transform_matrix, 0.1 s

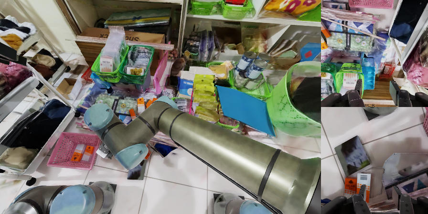R 229 185 133, 0 0 -100, 44 90 0, 49. L 360 461 508, 47 0 -88, 0 100 0, 49. Camera 81 -1 757, 51 6 -86, 8 -100 -2
right matrix: -0.897 0.441 0.002 0.229 0.441 0.897 0.001 0.185 -0.001 0.002 -1.000 0.133; gripper: 0.049
left matrix: -0.882 -0.001 0.472 0.360 0.001 1.000 0.003 0.461 -0.472 0.003 -0.882 0.508; gripper: 0.049

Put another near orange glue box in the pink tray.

right matrix: -0.866 0.500 0.004 0.236 0.500 0.866 0.003 0.142 -0.002 0.005 -1.000 0.133; gripper: 0.048
left matrix: -0.881 -0.001 0.473 0.360 0.001 1.000 0.003 0.461 -0.473 0.003 -0.881 0.508; gripper: 0.050
